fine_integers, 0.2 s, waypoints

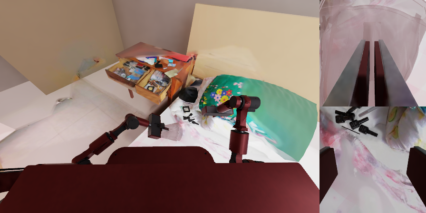R 535 -353 293, 38 -3 -93, -8 -100 0, 57. L 461 -47 220, 5 -79 -61, -100 1 -8, 3. Base. Camera 95 3 938, 63 0 -78, -1 -100 0
53525,-35320,29279,30692,-1211,6059,5727,46106,-4745,22021,16586,-17377,9003,336,0,0,0

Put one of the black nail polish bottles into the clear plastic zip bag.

53552,-35304,29301,30697,-1180,6075,5484,46144,-4735,21989,16579,-17410,9001,0,1636,-697,381
